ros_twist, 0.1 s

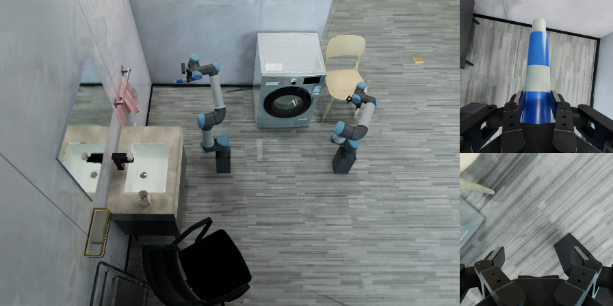R 331 -607 600, -2 1 -100, -68 -73 1, 85. L 340 896 954, 11 29 -95, 98 13 15, 35. Camera -1782 527 3286, 51 0 -86, 1 -100 0

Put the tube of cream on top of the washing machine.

right_twist: {linear: {x: 0.000, y: 0.000, z: 0.000}, angular: {x: 0.00, y: 0.00, z: 0.00}}
right_gripper: {position: 0.085}
left_twist: {linear: {x: 0.069, y: -0.034, z: -0.001}, angular: {x: 0.00, y: -0.02, z: -0.19}}
left_gripper: {position: 0.000}
